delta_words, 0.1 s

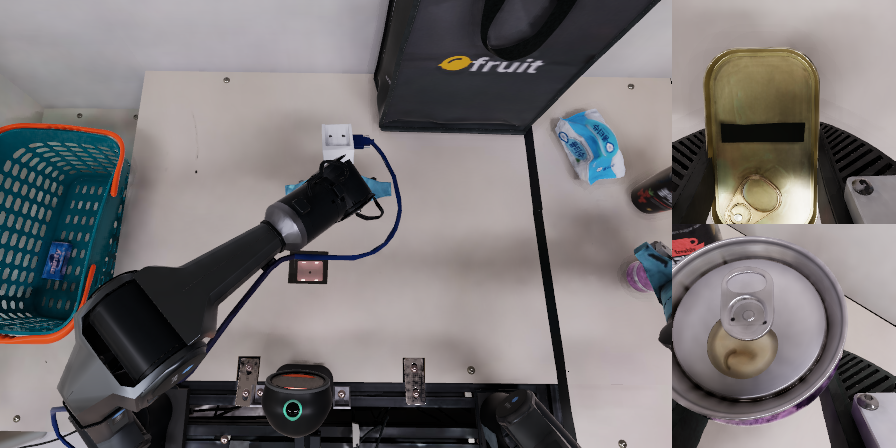R 548 620 95, 57 68 47, 63 0 -78, 57. L 8 674 242, 0 94 33, 100 -1 3, 53. Camera 860, 1 96 26, 100 -1 0

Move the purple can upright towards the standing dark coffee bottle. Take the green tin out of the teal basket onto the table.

R left 3 down 8 near 1 tipnear 1 tipleft 1 close 41 L left 3 down 7 away 4 tipaway 0 close 41
